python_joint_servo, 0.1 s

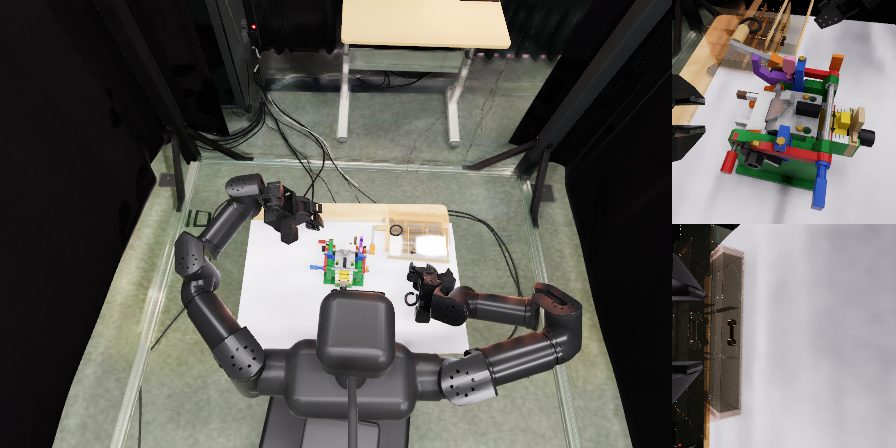R joints -101 -72 143 -138 76 11 58, 393 -253 101, 70 -3 -71, 4 100 0, 45. L joints -75 43 -79 -72 -3 -55 -60, 493 104 206, -1 -59 -81, -14 80 -58, 15. Camera -88 36 1337, 46 1 -89, 3 -100 1
right.servo_j([-1.763, -1.265, 2.502, -2.416, 1.334, 0.192, 1.016])
right.gripper.move(0.045)
left.servo_j([-1.317, 0.746, -1.377, -1.255, -0.045, -0.960, -1.054])
left.gripper.move(0.015)

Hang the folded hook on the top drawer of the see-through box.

right.servo_j([-1.776, -1.261, 2.501, -2.416, 1.336, 0.163, 1.003])
right.gripper.move(0.030)
left.servo_j([-1.314, 0.755, -1.377, -1.257, -0.036, -0.960, -1.052])
